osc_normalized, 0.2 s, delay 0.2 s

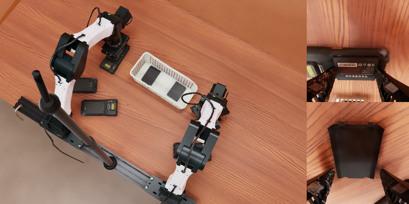R 332 -217 14, -2 0 -100, -53 -85 1, 78. L 408 257 31, 0 -1 -100, 100 1 0, 72. Camera -54 -205 1394, 24 15 -96, 52 -85 0

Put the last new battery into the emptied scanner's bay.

[0.000, 0.000, 0.000, 0.000, 0.000, 0.000, -0.63, 0.003, -0.001, 0.008, 0.000, 0.000, 0.000, -0.81]
